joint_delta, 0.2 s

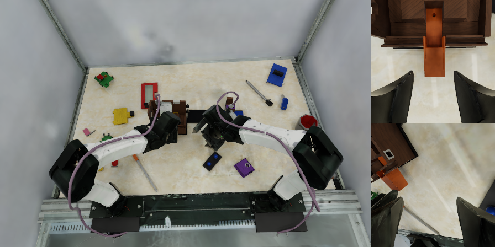R joints 46 85 52 -25 8 86, 254 -33 93, 46 29 -84, -55 -64 -53, 75. L joints -45 83 47 -18 -27 -32, 281 113 80, 69 -6 -72, -8 -100 0, 55. Camera -194 7 963, 51 2 -86, -2 -100 -4

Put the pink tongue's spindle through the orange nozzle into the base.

R500500500500500500499 L500500500500500500501
